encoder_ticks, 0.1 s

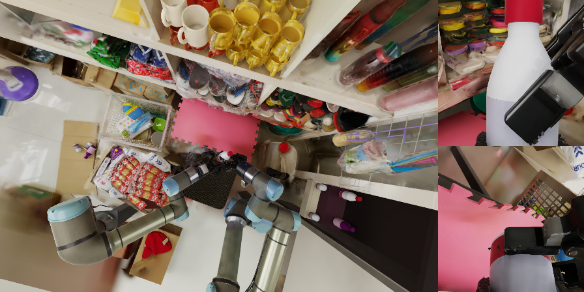R joints 64 -132 139 -113 -45 -33, 368 -294 689, 48 56 -67, -37 83 42, 47. L joints 13 -57 95 -193 -80 176, 365 -282 657, 37 -82 -43, -91 -41 0, 47. Camera 372 -226 1601, 6 -5 -100, -8 -100 4
2778,541,3624,768,1539,1675,47,2200,1402,3127,-145,1138,4051,47

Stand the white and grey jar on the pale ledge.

2778,541,3624,768,1538,1675,7,2200,1402,3127,-145,1138,4051,75
